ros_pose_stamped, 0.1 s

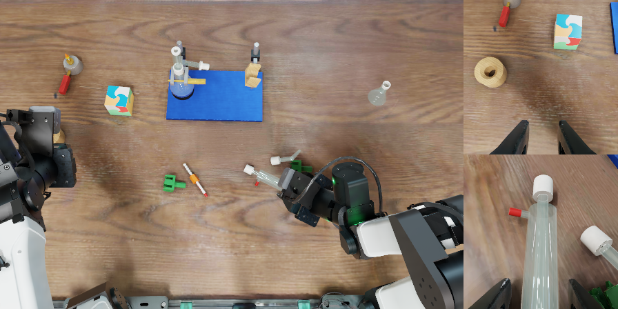R 259 -94 19, 47 63 -62, 87 -44 21, 40. L 284 333 195, 64 1 -77, 0 -100 -1, 22. Camera 31 33 906, 32 -1 -95, -1 -100 1
right_pose: {position: {x: 0.2588, y: -0.0944, z: 0.0186}, orientation: {x: -0.743, y: -0.509, z: -0.411, w: 0.140}}
right_gripper: {position: 0.0397}
left_pose: {position: {x: 0.2838, y: 0.3334, z: 0.1954}, orientation: {x: -0.941, y: 0.001, z: -0.339, w: 0.004}}
left_gripper: {position: 0.0216}

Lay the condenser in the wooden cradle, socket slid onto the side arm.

right_pose: {position: {x: 0.2595, y: -0.0944, z: 0.0177}, orientation: {x: -0.744, y: -0.511, z: -0.409, w: 0.137}}
right_gripper: {position: 0.0000}
left_pose: {position: {x: 0.2838, y: 0.3334, z: 0.1953}, orientation: {x: -0.941, y: 0.001, z: -0.338, w: 0.004}}
left_gripper: {position: 0.0213}
